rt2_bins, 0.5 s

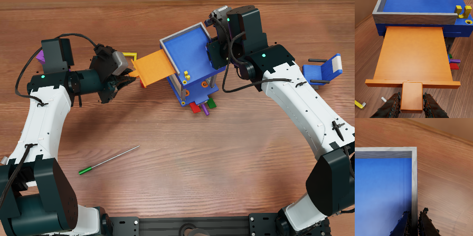R 458 -63 215, 64 30 -70, 43 -90 0, 5. L 378 158 201, 37 -79 -49, -90 -43 0, 18. Camera 18 46 899, 33 -1 -95, -3 -100 0

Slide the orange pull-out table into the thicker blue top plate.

0 128 128 128 128 128 128 252 130 125 128 128 128 128 211
